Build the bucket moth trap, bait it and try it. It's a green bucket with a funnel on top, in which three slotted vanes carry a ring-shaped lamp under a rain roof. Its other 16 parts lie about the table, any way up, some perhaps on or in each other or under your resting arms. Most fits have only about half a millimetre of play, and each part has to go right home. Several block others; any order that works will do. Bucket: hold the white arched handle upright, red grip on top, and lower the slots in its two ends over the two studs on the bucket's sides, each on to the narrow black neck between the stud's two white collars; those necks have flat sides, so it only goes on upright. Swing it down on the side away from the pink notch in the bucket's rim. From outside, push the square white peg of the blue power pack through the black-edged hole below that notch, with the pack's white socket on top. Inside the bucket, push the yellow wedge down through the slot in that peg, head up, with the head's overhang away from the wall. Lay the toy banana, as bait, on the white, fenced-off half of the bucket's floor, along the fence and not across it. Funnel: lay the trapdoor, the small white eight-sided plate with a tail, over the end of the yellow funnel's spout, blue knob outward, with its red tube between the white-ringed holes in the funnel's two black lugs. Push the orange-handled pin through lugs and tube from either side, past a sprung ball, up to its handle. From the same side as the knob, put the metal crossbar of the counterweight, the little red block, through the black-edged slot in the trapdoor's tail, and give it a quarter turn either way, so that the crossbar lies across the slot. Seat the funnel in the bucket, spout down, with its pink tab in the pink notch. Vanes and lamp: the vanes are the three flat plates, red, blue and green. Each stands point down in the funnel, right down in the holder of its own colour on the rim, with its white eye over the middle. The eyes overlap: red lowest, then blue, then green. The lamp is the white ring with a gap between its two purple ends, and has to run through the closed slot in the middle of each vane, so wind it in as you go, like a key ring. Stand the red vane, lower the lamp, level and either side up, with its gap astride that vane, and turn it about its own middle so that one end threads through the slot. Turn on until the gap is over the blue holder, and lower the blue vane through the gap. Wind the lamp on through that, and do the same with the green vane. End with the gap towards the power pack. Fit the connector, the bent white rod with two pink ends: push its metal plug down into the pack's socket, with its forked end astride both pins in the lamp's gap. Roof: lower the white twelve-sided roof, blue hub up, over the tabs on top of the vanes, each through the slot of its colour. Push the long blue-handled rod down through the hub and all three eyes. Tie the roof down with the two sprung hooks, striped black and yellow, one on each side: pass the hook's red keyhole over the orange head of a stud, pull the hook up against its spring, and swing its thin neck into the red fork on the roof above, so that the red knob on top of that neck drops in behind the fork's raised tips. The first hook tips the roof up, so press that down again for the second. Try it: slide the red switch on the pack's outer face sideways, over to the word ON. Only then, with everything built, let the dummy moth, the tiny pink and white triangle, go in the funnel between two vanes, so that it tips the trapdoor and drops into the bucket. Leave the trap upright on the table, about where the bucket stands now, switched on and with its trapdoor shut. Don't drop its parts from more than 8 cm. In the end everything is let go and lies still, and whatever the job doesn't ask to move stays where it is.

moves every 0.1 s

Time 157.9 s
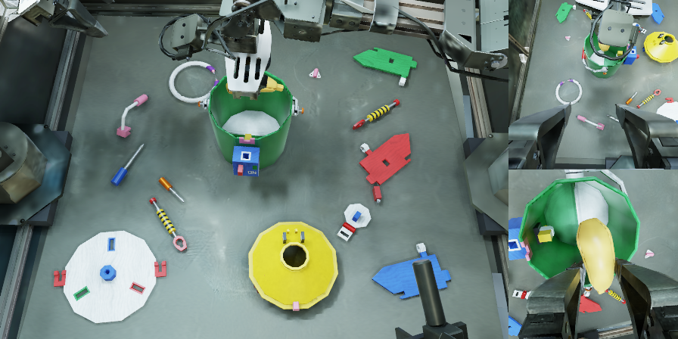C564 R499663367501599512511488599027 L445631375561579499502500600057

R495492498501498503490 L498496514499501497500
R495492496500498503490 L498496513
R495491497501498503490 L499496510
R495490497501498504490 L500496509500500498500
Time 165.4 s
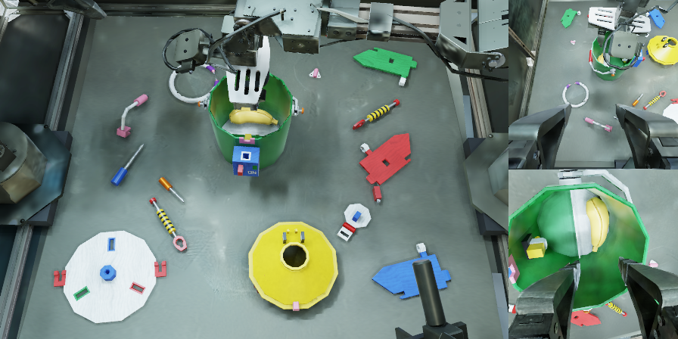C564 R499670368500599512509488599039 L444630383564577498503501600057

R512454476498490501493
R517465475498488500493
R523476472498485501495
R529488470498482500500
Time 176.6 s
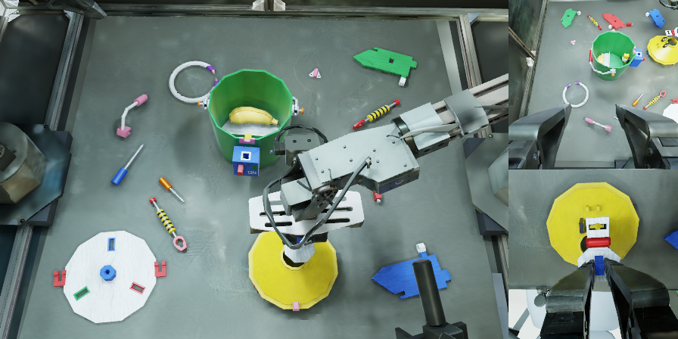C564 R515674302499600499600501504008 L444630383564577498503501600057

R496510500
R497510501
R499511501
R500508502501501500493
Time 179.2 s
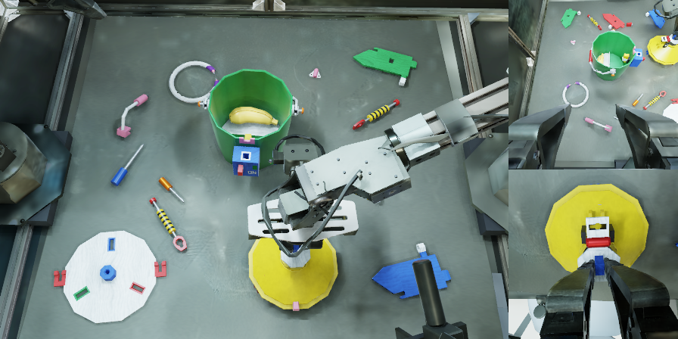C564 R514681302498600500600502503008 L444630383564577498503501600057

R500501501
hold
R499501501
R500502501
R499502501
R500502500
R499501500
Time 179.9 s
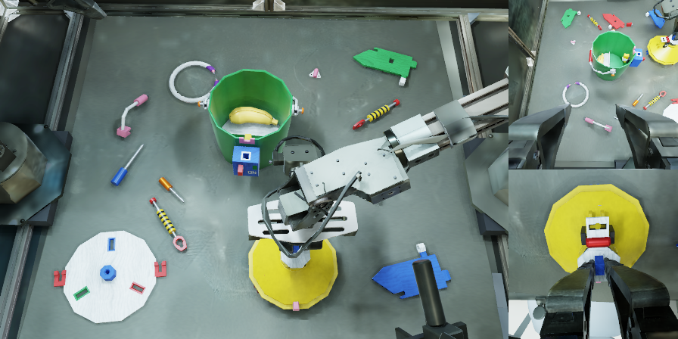C564 R514682302498600500600502503008 L444630383564577498503501600057

R500502500
R500502501
R500502501
R500503500
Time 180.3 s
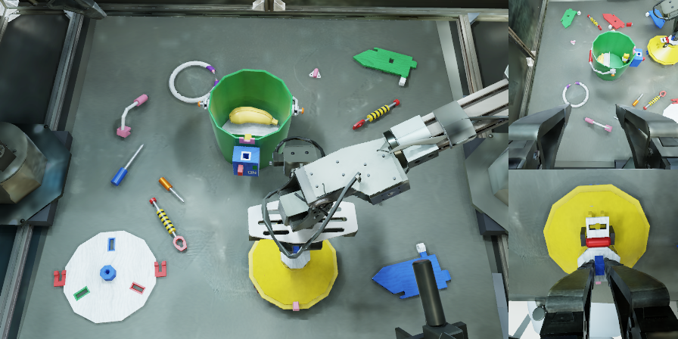C564 R514683302498600500600502503008 L444630383564577498503501600057

R500503500
R500503501
R500503501
R499504500
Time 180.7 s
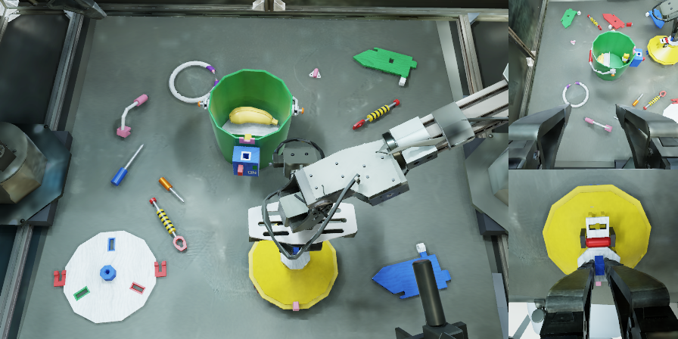C564 R514684302498600500600502503008 L444630383564577498503501600057

R499504501
R499504502
R499503502
R499501502
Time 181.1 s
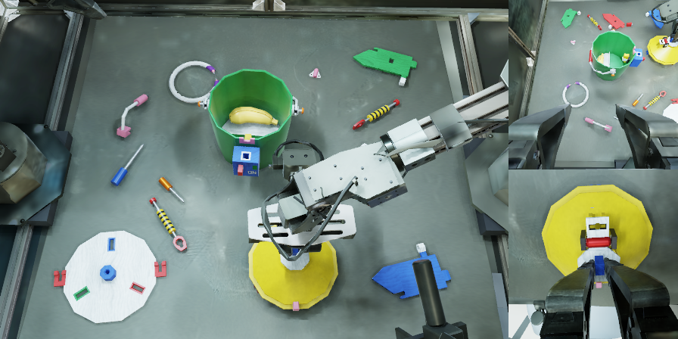C564 R514685302498600500600502503008 L444630383564577498503501600057

R500500501
R500501502
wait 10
R499500500500500500516
R500500499500500500516
R501500500500500499512
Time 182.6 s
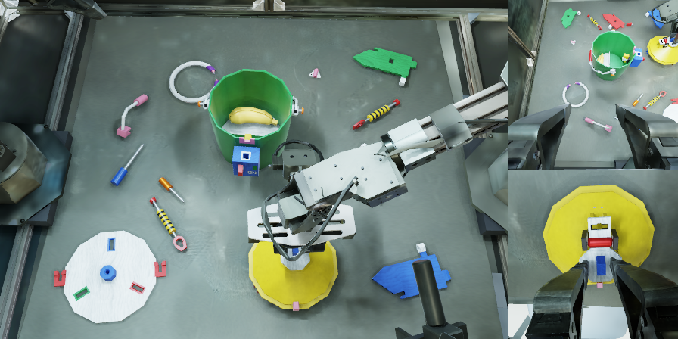C564 R514685302497600500600503503022 L444630383564577498503501600057

hold
hold
hold
hold
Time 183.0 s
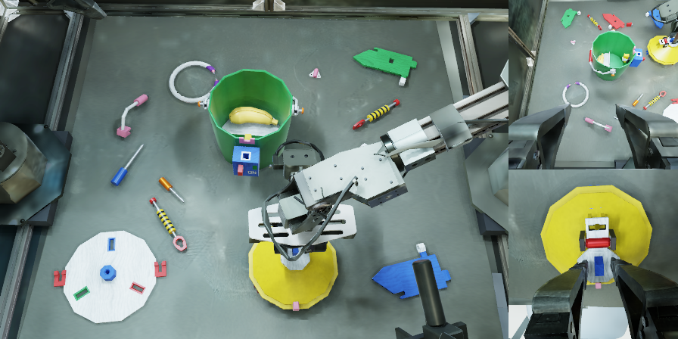C564 R514685302498600500600502503022 L444630383564577498503501600057

hold
hold
hold
hold
R498499499
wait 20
R500487500
R502473500500499501500
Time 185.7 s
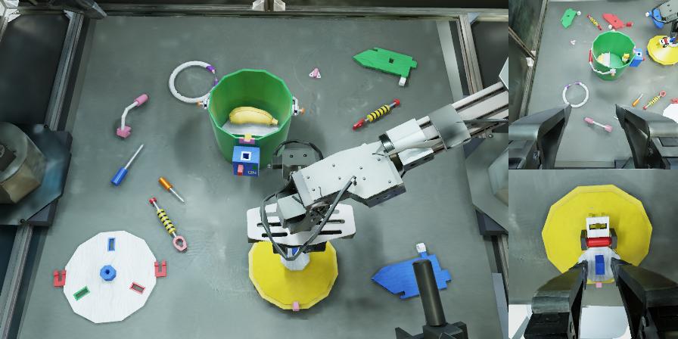C564 R514684302499600500600501503023 L444630383564577498503501600057

R507462503502493504500
R512457506504488506500
R517460507506483508500
R523467507507481507500
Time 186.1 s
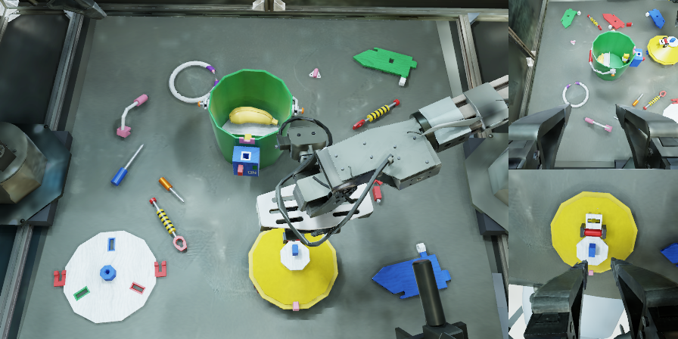C564 R517671305491600504598508517023 L444630383564577498503501600057

R524473507507480507500
R523476509508480507500
R523479510508480507500
R523479509508479507500
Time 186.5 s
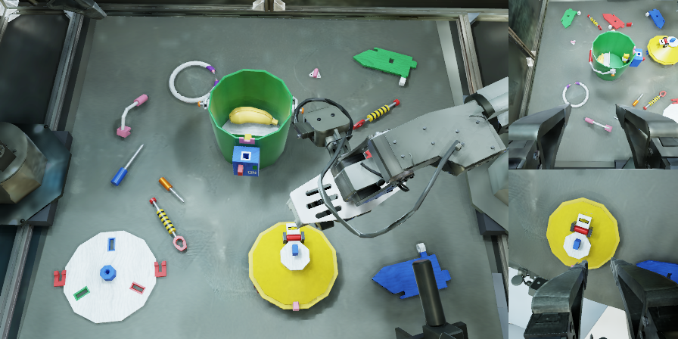C564 R525662308481598510590514540023 L444630383564577498503501600057

R523480509508480507500 L501512493500504501476
R523481508508480507500 L502524485500509502476
R520484507507482506500 L504534479501512502487
R518487506507483505500 L505537476501513503500
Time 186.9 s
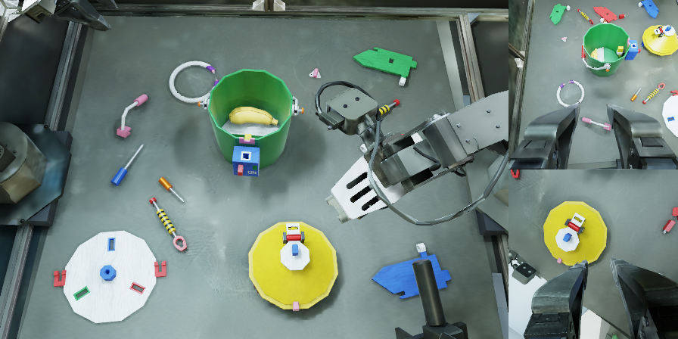C564 R531655311471595513579516559023 L445636379563578494511500599034

R516489505506486504500 L505536476500513503500
R516489505506486504500 L504536476501513503500
R516490506506486504500 L503538476500513503500
R515491505506486504500 L503537477500513503500
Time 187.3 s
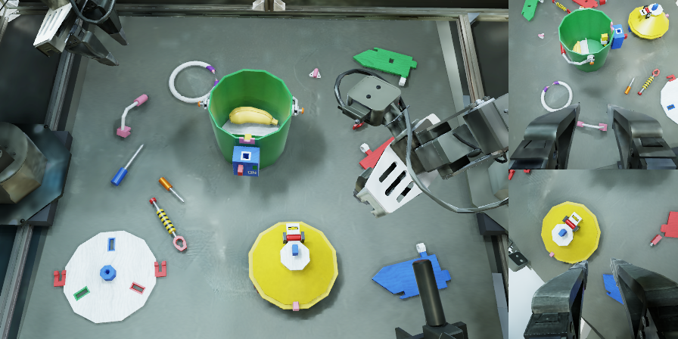C564 R536649313462592514566516573023 L446650371558580485528498596034

R515491505506486504500 L503538476500513503500
R515490505506485504500 L503539476500513504500
R514491505506486504500 L503539476500513504500
R514491504506486504500 L503538476500513503500
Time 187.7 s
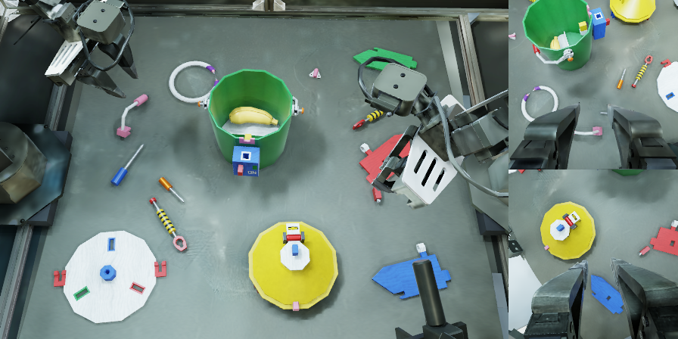C564 R540644315455589513554515583023 L447660365553582478541498591034

R514492504506486504500 L503539475500513503500
R514492504506486504500 L503538475500513504500
R513492505506486504500 L503538475500513504500
R514492504507486504500 L503539475500513503500
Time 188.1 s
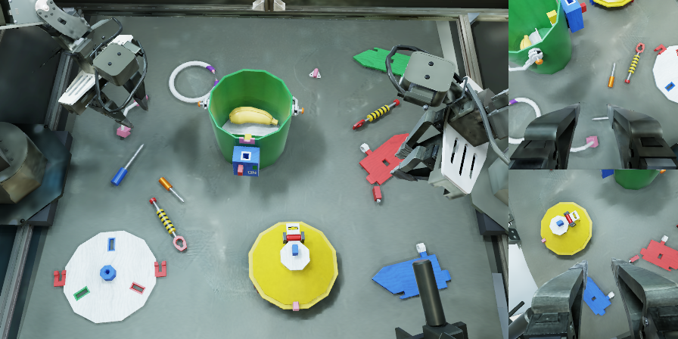C564 R546639318447584510537512592023 L449674356546584471556498583034

R514492504506487504500 L502538476500512503500
R513492504506486503500 L502537477500511503500
R512494505506487502500 L502534478500510503500
R510497503505490502500 L501529481500508503500
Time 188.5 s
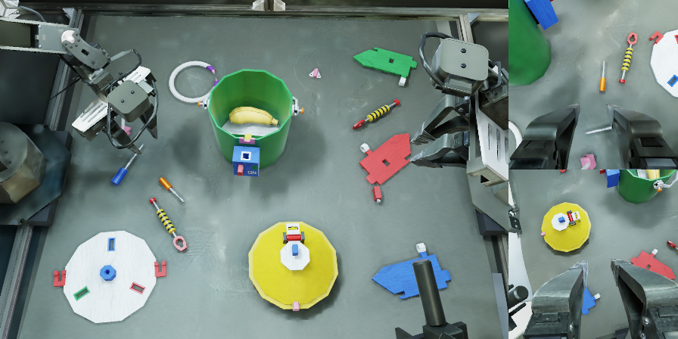C564 R550633320440580507522508597023 L451686350540585467566499575034

R509499502505492501500 L499526483500507503500
R506503500504494500500 L498517489500505502500
R505502501504494500500 L498514490499503502500
R506502501504493500500 L498514491
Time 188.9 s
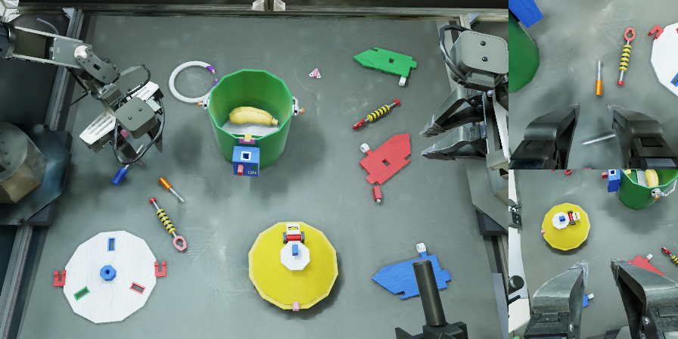C564 R553631321437578505515506599023 L452691347537586465569500573034

R506501501504493500500 L498514490
R505502500503494499500 L497513492
R504503500503495499500 L497511492
R504504500503495499500 L497511492
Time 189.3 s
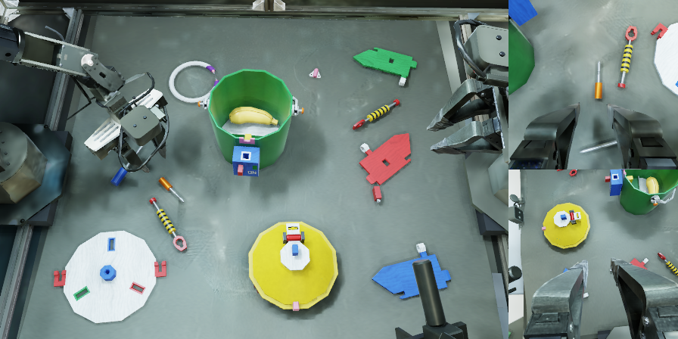C564 R555629322435576503508503600023 L453695346537586465569500573034

R504503501503495499500 L497511492500502502500
R503504500503496499500 L497510493500503502500
R501507500502498498500 L496507494
R500508500502499498500 L496504496
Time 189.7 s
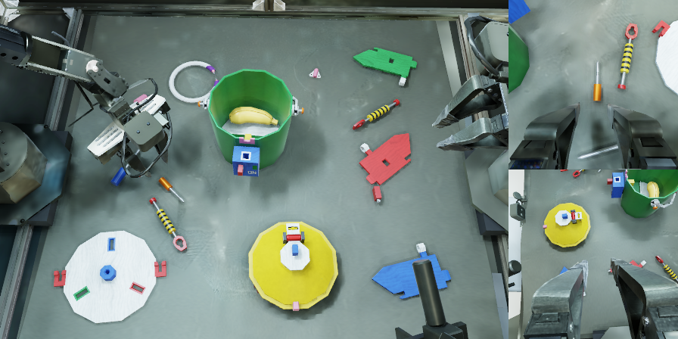C564 R556628322434575501504502600023 L454697345536586465570500572034

R499508499502499498500 L496502496
R499507499 L496502496
R498508499 L496502496
R499506499 L496502496
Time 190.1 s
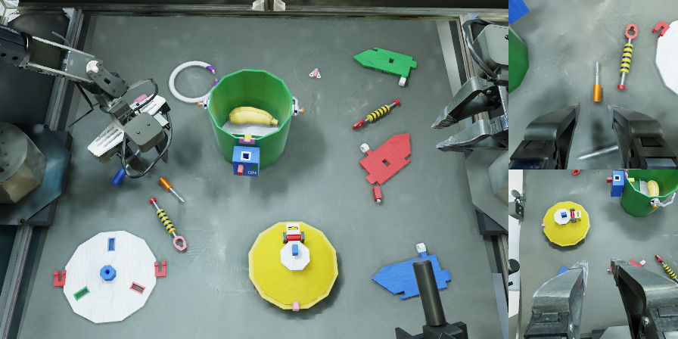C564 R556629322435576501504501600023 L453697344536587465570500572034

R499504499 L496502496
R499502499 L497501498
L498500499
hold
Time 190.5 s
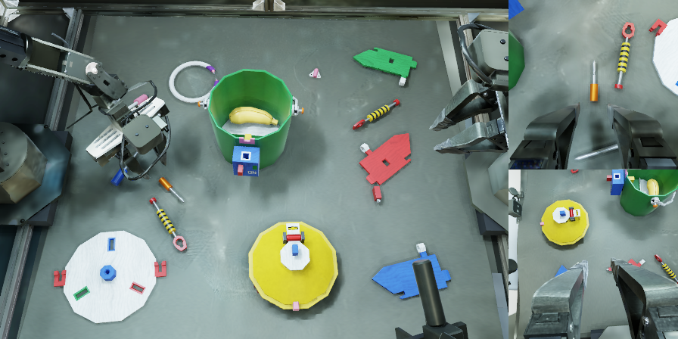C564 R556630322436576502504500600023 L453697344535587464570501571034

hold
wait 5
L503506498500501500500
L505510497500502500500
L505512496500502501500
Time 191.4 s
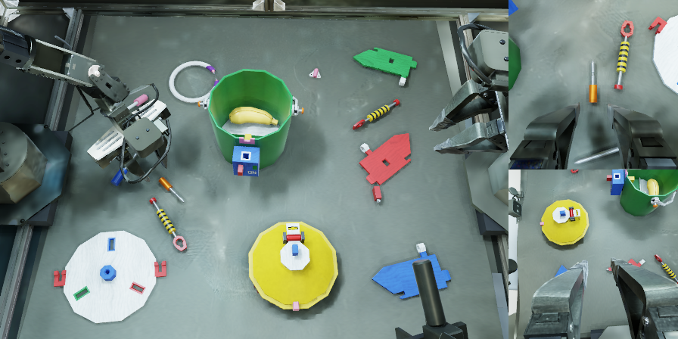C564 R555630322436577502504500600023 L453699343534587464572501570034

L504508497
L505506498
L505507498
L506507498
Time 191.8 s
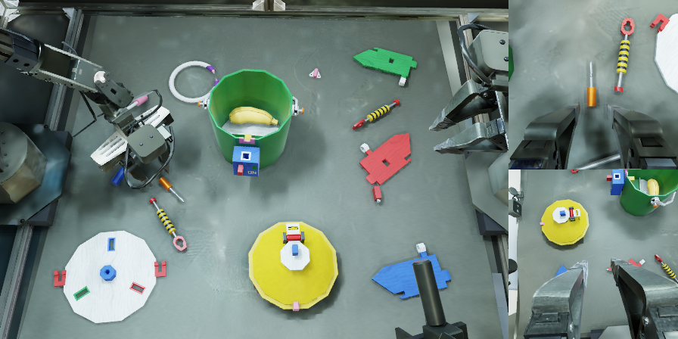C564 R555630322436577502504500600023 L454702342533587463572502569034

L505508497
L504507497
L505506498
L504503499
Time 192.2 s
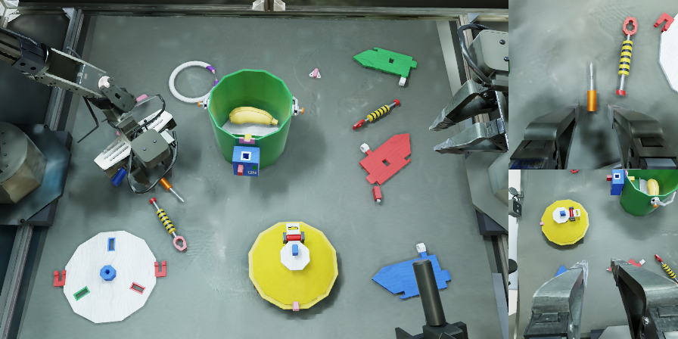C564 R555630322436577502504500600023 L454704341533587463572502569034

L503502500
L502501500
L502501500
hold
